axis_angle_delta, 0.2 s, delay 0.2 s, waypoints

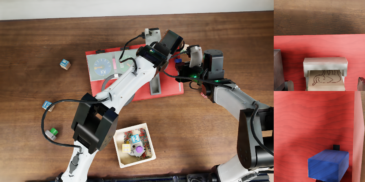R 440 -153 89, 63 48 -61, 31 -88 -37, 0. L 473 -43 132, 61 6 -79, 12 -99 1, 57. Camera 34 36 895, 36 -2 -93, -4 -100 1

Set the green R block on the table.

right position: 0.0 0.0 0.0; rotation: -0.39 -0.88 -0.28 0.4; gripper: 0.1
left position: -0.1 -0.1 -0.3; rotation: 0.55 0.02 -0.84 0.7; gripper: 5.8
